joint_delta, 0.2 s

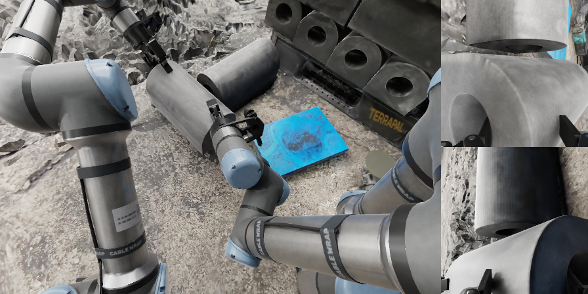R joints -26 -103 -142 16 45 115, 490 -33 147, 84 10 -54, -49 -32 -81, 73. L joints -83 -146 -38 -133 61 69, 667 121 148, -58 -56 -59, -46 -37 81, 71. Camera 67 11 755, 45 -7 -89, -8 -100 4

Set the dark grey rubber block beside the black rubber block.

R499494511497494505463 L496488523487503504461
